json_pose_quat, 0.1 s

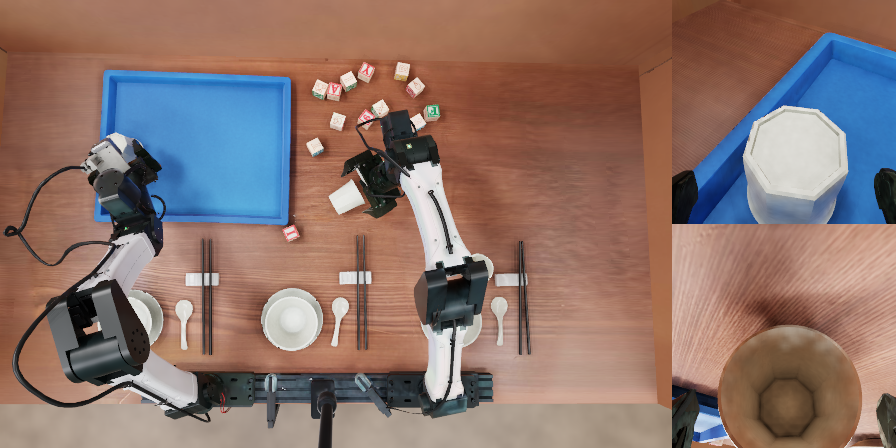R 444 -74 48, -15 47 -87, -85 -51 -12, 91. L 513 455 64, 76 48 -43, 54 -84 0, 84. Camera 296 -4 940, 8 -3 -100, 2 -100 3
{"right": {"position": [0.444, -0.074, 0.048], "rotation": [0.174, -0.848, 0.465, 0.186], "gripper": 0.091}, "left": {"position": [0.513, 0.455, 0.064], "rotation": [0.150, -0.813, -0.236, -0.511], "gripper": 0.084}}

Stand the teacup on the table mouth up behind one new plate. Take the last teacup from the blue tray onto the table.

{"right": {"position": [0.438, -0.063, 0.044], "rotation": [0.176, -0.846, 0.468, 0.185]}, "left": {"position": [0.524, 0.457, 0.052], "rotation": [0.145, -0.816, -0.227, -0.511]}}
